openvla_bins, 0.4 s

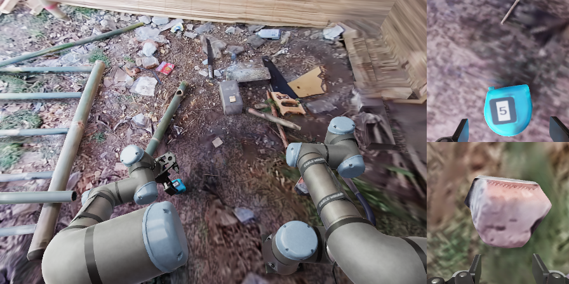R 452 155 1045, 12 67 73, 51 -67 53, 58. L -177 179 1102, 31 44 84, 46 71 -54, 87. Camera 1070, 1 -57 -82

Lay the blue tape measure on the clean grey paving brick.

128 128 128 128 128 128 168 133 136 143 127 128 128 254
